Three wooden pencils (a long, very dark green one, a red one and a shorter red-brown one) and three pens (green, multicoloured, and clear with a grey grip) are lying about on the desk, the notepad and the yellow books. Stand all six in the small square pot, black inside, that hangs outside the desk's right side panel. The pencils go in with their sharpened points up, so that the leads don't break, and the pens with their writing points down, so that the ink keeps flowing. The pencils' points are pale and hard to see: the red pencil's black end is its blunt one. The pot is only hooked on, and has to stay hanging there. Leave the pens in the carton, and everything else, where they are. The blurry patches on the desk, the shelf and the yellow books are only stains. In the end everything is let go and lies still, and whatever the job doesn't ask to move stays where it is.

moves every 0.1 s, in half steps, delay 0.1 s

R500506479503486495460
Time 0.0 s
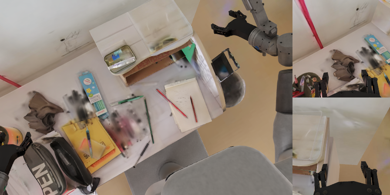C579 R563710361450558564579501561072e609701245 L398712264498559581600501501073e456689157

R500512461505470487460
R506518450506466482464
R506518450507466483483
R506520450507466483494
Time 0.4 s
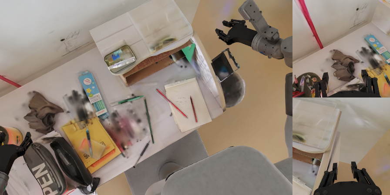C579 R562711353442559556565492576028e618697243 L398712264498559581600501501073e456689157

R505520452506466482500
R503518451505466484500
R503518451506466485500
R503520451506466485500
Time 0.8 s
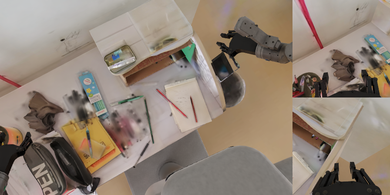C579 R563715343436564543542481589024e628692241 L398712264498559581600501501073e456689157

R502520453506466482500e557454501
R502520453506466482500e559448506
R501524450506466482500
R497524450506466485500
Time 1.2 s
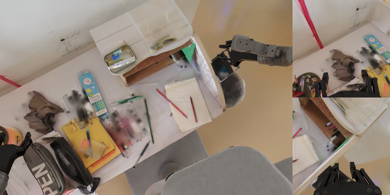C579 R563718334435569531516473595024e638683241 L398712264498559581600501501073e456689157

R494522450506464485500e540452514
R493522452505464484500e544446523
R495526453506464482500
R492526454507466483500
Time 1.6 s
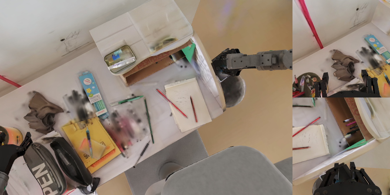C579 R562723324436575518488468594024e645675244 L398712264498559581600501501073e456689157

R489526455506466485500
R487528455505464484500e524452542
R484528460506464485500e523448553
R483534462507464483500
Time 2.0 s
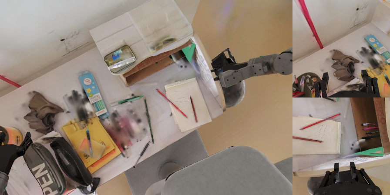C579 R559728316442581506462466586024e648669250 L398712264498559581600501501073e456689157

R480538463507464483500
R477538468506464485500
R475538472506464485500e482506547
R473538475506466485500e477512547
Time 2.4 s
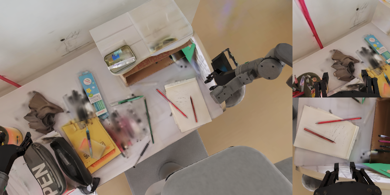C579 R556736308452588497437468571024e647667259 L398712264498559581600501501073e456689157

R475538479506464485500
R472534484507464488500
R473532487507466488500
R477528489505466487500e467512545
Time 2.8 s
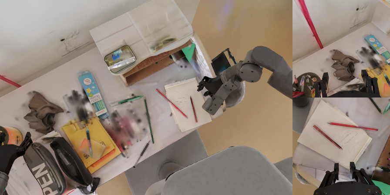C579 R552745304464593491418473551024e641672267 L398712264498559581600501501073e456689157

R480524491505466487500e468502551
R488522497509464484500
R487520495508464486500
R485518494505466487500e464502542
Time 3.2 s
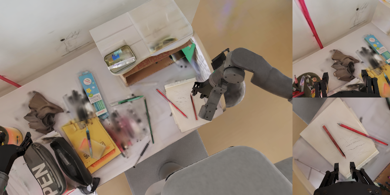C579 R549750302477597488405481527024e634674275 L398712264498559581600501501073e456689157

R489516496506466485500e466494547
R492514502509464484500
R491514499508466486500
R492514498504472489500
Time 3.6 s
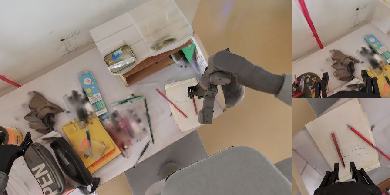C579 R547754301491599489400491501024e627675282 L398712264498559581600501501073e456689157

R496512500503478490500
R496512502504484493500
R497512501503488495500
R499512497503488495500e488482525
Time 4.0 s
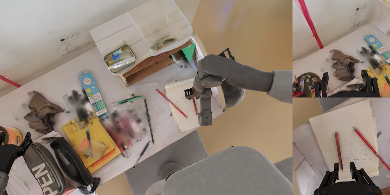C579 R546756301499600490401497487024e622674288 L398712264498559581600501501073e456689157

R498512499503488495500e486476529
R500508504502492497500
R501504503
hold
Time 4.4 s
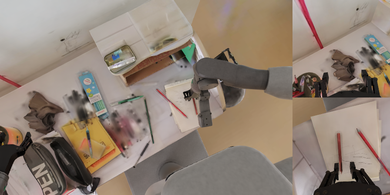C579 R546758301502600492402500480024e620672291 L398712264498559581600501501073e456689157

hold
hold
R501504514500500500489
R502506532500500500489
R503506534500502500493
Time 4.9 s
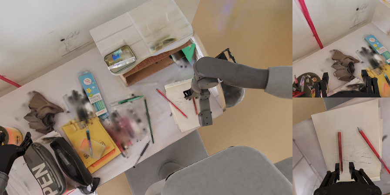C579 R547759303502600492402500480018e619671292 L398712264498559581600501501073e456689157

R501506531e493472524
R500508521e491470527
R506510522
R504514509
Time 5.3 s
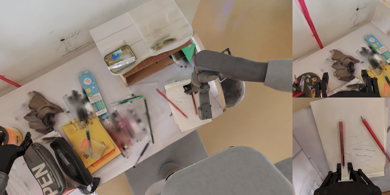C579 R547761308502600492402500481014e618668295 L398712264498559581600501501073e456689157

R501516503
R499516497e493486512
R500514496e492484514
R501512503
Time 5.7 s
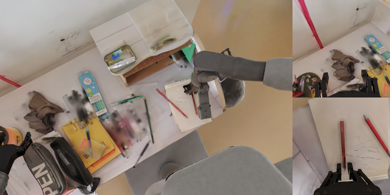C579 R547764308502600491402500481014e617667296 L398712264498559581600501501073e456689157

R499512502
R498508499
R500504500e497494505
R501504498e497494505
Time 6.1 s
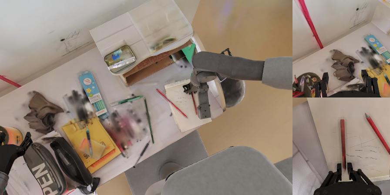C579 R547765309502600492402500481013e616667297 L398712264498559581600501501073e456689157

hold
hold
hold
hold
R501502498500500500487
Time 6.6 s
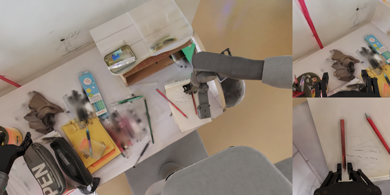C579 R547765309502600492402500481013e616666298 L398712264498559581600501501073e456689157

R501502498500500500487
R500500500500500500495
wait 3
R500484500
R500466500
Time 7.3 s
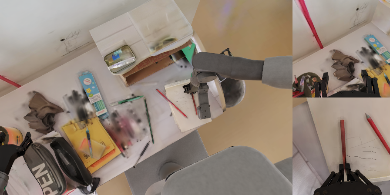C579 R547765308502600492402500481005e616665297 L398712264498559581600501501072e456689157

R503434511509492505496
R505408519516484512496
R509408524523478516496e560436493
R510416527525476517496e559438486
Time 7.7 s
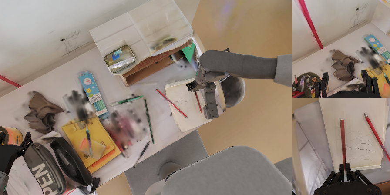C579 R548752310497600499404497473005e623659297 L398712264498559581600501501072e456689157

R515430522526474515496
R513440521525474517496
R512446519525474517496
R514446524526476515496
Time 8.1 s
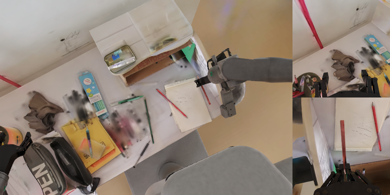C579 R551739315484597515411493454005e635649291 L398712264498559581600501501072e456689157

R514448520523476516496
R514446520525476517496
R517448519526476515496
R517450519524476514496
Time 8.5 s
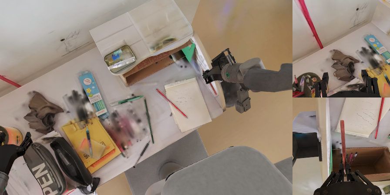C579 R553729319468590529423493437005e646640281 L398712264498559581600501501072e456689157

R517456519523476516496
R518460520525476517496
R520474517524476514496
R520484517522478513496
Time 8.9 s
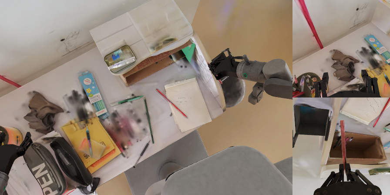C579 R555720324451579537437497422005e653632270 L398712264498559581600501501072e456689157

R522496518522478513496
R521502519524478514496
R521506519522478513496
R523508520522476513496
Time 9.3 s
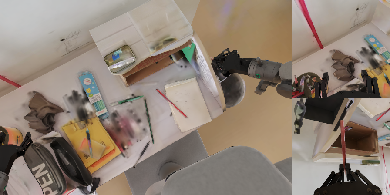C579 R557718327435565540452506412005e655628264 L398712264498559581600501501072e456689157

R523508520524476514496
R521510519522478513496
R518522520521478515496
R517532522521478515496
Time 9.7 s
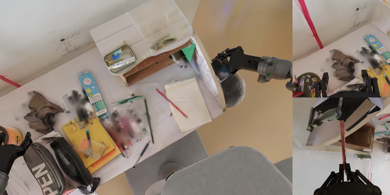C579 R561718331421549537468518407005e654629266 L398712264498559581600501501072e456689157

R515544514512486507496
R508546509504496500496
R501542505
R501534503
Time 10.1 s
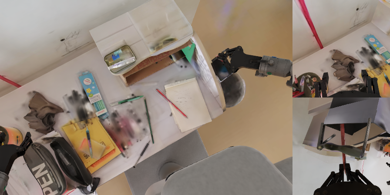C579 R563726334416543534474524406005e652635272 L398712264498559581600501501072e456689157

R501528503
R501522503
R499518502
R499514502
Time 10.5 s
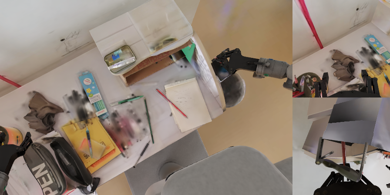C579 R564732334416543534475524406005e650639275 L398712264498559581600501501072e456689157

R498512503
R498512503
R499512502
R499510502
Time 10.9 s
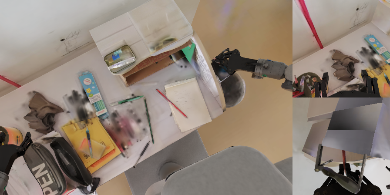C579 R563735334416543534475524406005e649641276 L398712264498559581600501501072e456689157

R499504502
hold
hold
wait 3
R499498502500500500520
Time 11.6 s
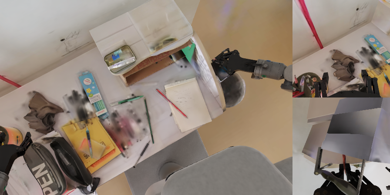C579 R564736334416543534474524406005e649641276 L398712264498559581600501501072e456689157

R499498502500500500520
R513472489498502499515
R527446477495504497500
R510448462490510490500
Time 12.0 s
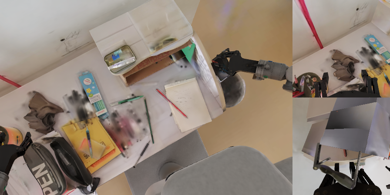C579 R565733332417544534474523406023e650638274 L398712264498559581600501501072e456689157

R484462452486516485500
R461480443481518484500
R456496444481518482500
R453508445482516483500
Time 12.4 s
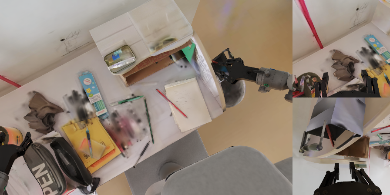C579 R563729323428558538465516408023e654630266 L398712264498559581600501501072e456689157

R454516448483516485500
R454528448481516484500
R455532446481514484500
R456536449482512487500
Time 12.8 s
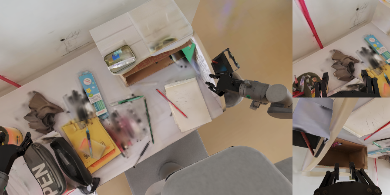C579 R555734313442572538454509412023e652634270 L398712264498559581600501501072e456689157

R459540451483514485500
R462544450483514485500
R458544448484512488500
R463544453485512486500
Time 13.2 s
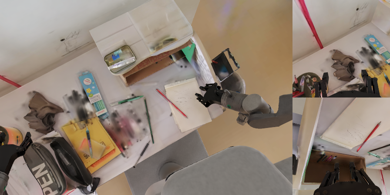C579 R548742303455582535444504417023e646645280 L398712264498559581600501501072e456689157

R465544457485510486500
R469536466487508490500e457564519
R475532472489508491500e464556509
R481528473491508492500
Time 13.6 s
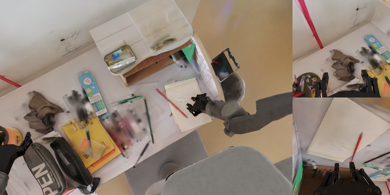C579 R542750295465589529438501422023e636657286 L398712264498559581600501501072e456689157

R483522478492506493500
R487518483494506494500
R488514488496504495500
R490512490496504495500
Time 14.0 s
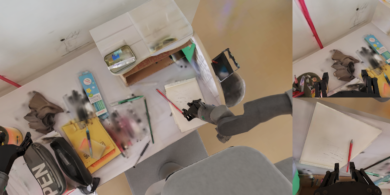C579 R539755291471592526434501425023e631664288 L398712264498559581600501501072e456689157

R492510493
R494508494497502498500
R497508494
R496508495499502497500
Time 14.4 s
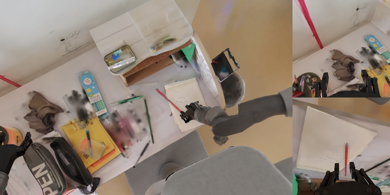C579 R537757289473593525433500426023e628667289 L398712264498559581600501501072e456689157

R496508495498502496500
R496508495
R498508499
R500506500
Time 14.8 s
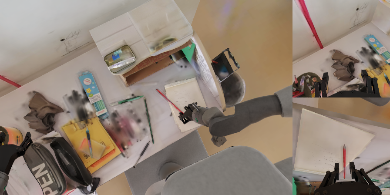C579 R536758288475594524432500427023e626669289 L398712264498559581600501501072e456689157

R501504498
hold
hold
R499510497498502499489
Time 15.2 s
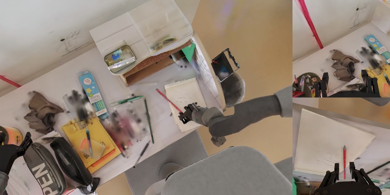C579 R536758288475594524432500427023e626669289 L398712264498559581600501501072e456689157

R500516496498504499489
R500518496500502500493
R501516498
R501516498
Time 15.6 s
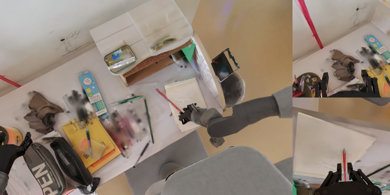C579 R536761288475594524431500428013e625670288 L398712264498559581600501501072e456689157

R501516498
R502516497
R500512496
R499506497
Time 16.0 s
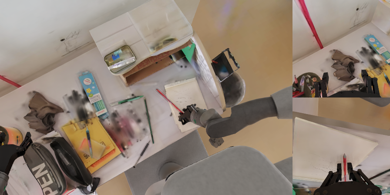C579 R536764288475594524431500428013e624671288 L398712264498559581600501501072e456689157

hold
hold
hold
R500502500500502500487
R500502500500502500487
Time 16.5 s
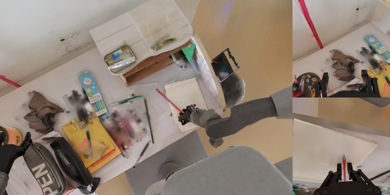C579 R536764288475594524431500428009e624672288 L398712264498559581600501501072e456689157

R502502501500500500495
hold
hold
hold
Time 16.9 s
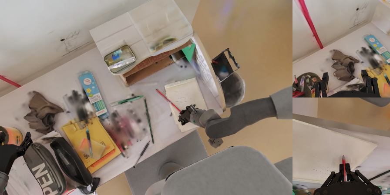C579 R536764288475594524430500428004e624672288 L398712264498559581600501501072e456689157

R502484501
R502466501
R502436513492512502497
R506416522484522504497
R507410536484528504496
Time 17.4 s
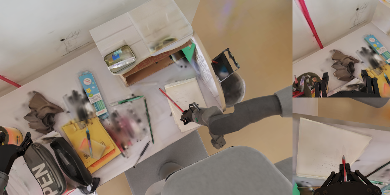C579 R538756287477595519426496433004e627668289 L398712264498559581600501501072e456689157

R508414537483530506497
R506416541483530506497
R509418540484532504497
R508416542484532504497
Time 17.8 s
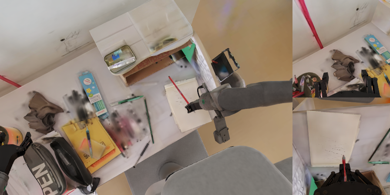C579 R541740292478597508413485452004e633659289 L398712264498559581600501501072e456689157

R510418538483530506497
R510418543484532504496
R513420542482532503497
R511418541484532504497
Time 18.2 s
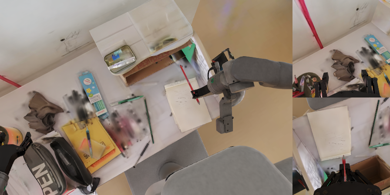C579 R543724297477597497406477477004e637651289 L398712264498559581600501501072e456689157

R513420542484532504497
R512422539484532504497e514456496
R514422540482532503497e513456498
R516430540482532503497
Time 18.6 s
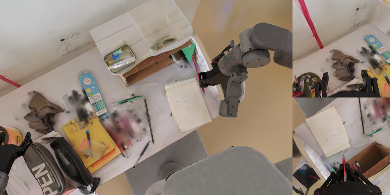C579 R546708303473595487404473503004e640644288 L398712264498559581600501501072e456689157

R514440540482532503497
R514460536482532503497
R514476536482532503497
R516492532480532502497
